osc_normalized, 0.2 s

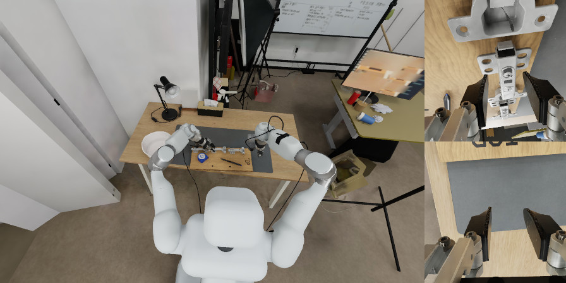R 605 -244 129, 18 -18 -97, 98 3 18, 34. L 685 72 42, 10 -65 -75, 99 5 9, 34. Camera -124 51 1162, 62 3 -79, 7 -100 2

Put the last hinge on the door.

[0.000, 0.000, 0.000, 0.000, 0.000, 0.000, 0.32, 0.000, 0.002, 0.003, 0.001, 0.002, 0.004, 0.32]
